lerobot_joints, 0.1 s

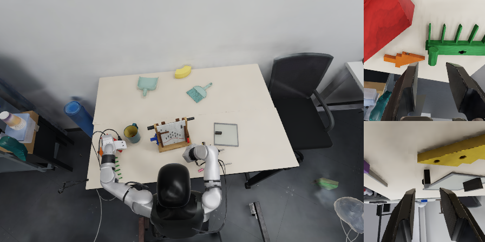R joints -115 -23 131 -3 48 71 37, 295 -192 43, 20 -66 -72, 97 24 5, 29. L joints -74 74 -61 37 14 13 -88, 283 376 78, -8 25 -96, -95 -32 0, 34. Camera -85 -32 1110, 48 0 -88, -3 -100 -2
{"right_j1.pos": -115.0, "right_j2.pos": -23.3, "right_j3.pos": 131.2, "right_j4.pos": -2.7, "right_j5.pos": 47.6, "right_j6.pos": 71.0, "right_j7.pos": 37.1, "right_grip.pos": 35, "left_j1.pos": -74.0, "left_j2.pos": 74.4, "left_j3.pos": -60.7, "left_j4.pos": 37.1, "left_j5.pos": 14.0, "left_j6.pos": 13.3, "left_j7.pos": -87.5, "left_grip.pos": 40}

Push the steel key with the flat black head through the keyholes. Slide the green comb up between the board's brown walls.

{"right_j1.pos": -115.1, "right_j2.pos": -22.1, "right_j3.pos": 132.6, "right_j4.pos": -0.4, "right_j5.pos": 47.3, "right_j6.pos": 70.6, "right_j7.pos": 38.1, "right_grip.pos": 35, "left_j1.pos": -76.1, "left_j2.pos": 75.1, "left_j3.pos": -65.9, "left_j4.pos": 37.1, "left_j5.pos": 10.6, "left_j6.pos": 13.9, "left_j7.pos": -86.3, "left_grip.pos": 42}
